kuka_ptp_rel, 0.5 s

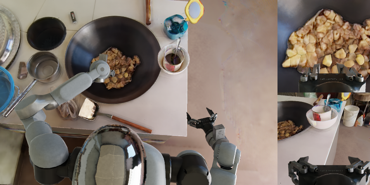R joints -121 72 70 136 19 -33 -38, 292 -331 111, 76 24 -60, 29 -96 -1, 102. L joints 29 -52 31 -89 -110 39 -64, 531 155 -67, 35 -1 -94, -4 -100 0, 45. Camera 4 -45 1211, 31 1 -95, 6 -100 1

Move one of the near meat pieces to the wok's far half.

L: PTP_REL {A1 -3.88, A2 -0.90, A3 8.16, A4 6.49, A5 1.72, A6 -3.97, A7 7.66}
L: GRIP(37.6)
